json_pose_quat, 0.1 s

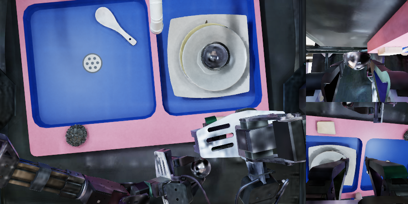R -52 -121 291, -4 20 -98, -17 96 21, 26. L -177 -122 88, 16 -87 -47, 98 18 1, 43. Camera -2 0 859, -1 -1 -100, 0 -100 1
{"right": {"position": [-0.052, -0.121, 0.291], "rotation": [0.009, 0.089, -0.991, -0.104], "gripper": 0.026}, "left": {"position": [-0.177, -0.122, 0.088], "rotation": [0.398, 0.551, 0.656, -0.327], "gripper": 0.043}}

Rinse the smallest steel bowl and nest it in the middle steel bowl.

{"right": {"gripper": 0.027}, "left": {"position": [-0.146, -0.109, 0.113], "rotation": [0.448, 0.527, 0.631, -0.352], "gripper": 0.037}}
